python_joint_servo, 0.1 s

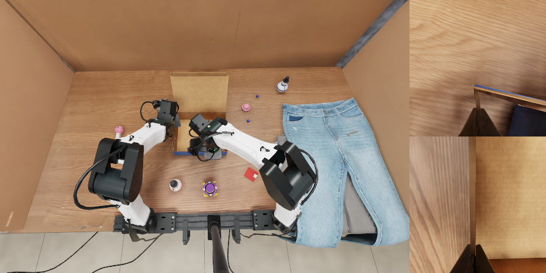R joints 44 113 79 -54 1 -45, 272 -2 64, 4 1 -100, 100 -3 4, 2. L joints -13 109 59 -7 -16 -25, 435 194 54, 57 15 -81, 28 -96 2, 3. Camera 43 25 826, 36 0 -93, -3 -100 -1
right.servo_j([0.763, 1.971, 1.384, -0.949, 0.014, -0.794])
right.gripper.move(0.002)
left.servo_j([-0.218, 1.908, 1.028, -0.125, -0.278, -0.436])
left.gripper.move(0.003)

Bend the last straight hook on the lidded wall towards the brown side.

right.servo_j([0.765, 1.971, 1.383, -0.949, 0.020, -0.805])
right.gripper.move(0.000)
left.servo_j([-0.214, 1.906, 1.032, -0.120, -0.299, -0.449])
left.gripper.move(0.000)
